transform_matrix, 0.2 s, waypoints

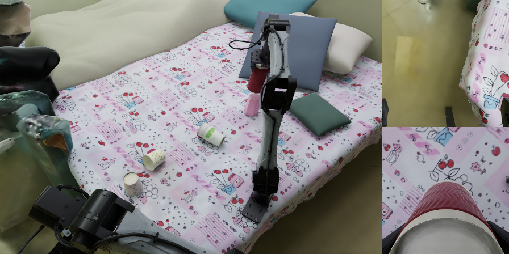R 213 -639 245, 21 -31 -93, -89 -44 -5, 66. L 273 270 283, 45 -2 -89, 1 -100 2, 98. Camera -64 360 901, 37 -60 -71, -85 -53 0
right matrix: 0.394 -0.894 0.212 0.213 -0.840 -0.444 -0.313 -0.639 0.374 -0.055 -0.926 0.245; gripper: 0.066
left matrix: 0.891 0.008 0.455 0.273 0.017 -1.000 -0.017 0.270 0.454 0.023 -0.891 0.283; gripper: 0.098

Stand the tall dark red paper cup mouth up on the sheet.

right matrix: 0.398 -0.895 0.203 0.214 -0.845 -0.443 -0.298 -0.646 0.356 -0.053 -0.933 0.235; gripper: 0.064
left matrix: 0.890 0.008 0.455 0.274 0.017 -1.000 -0.017 0.270 0.455 0.023 -0.890 0.283
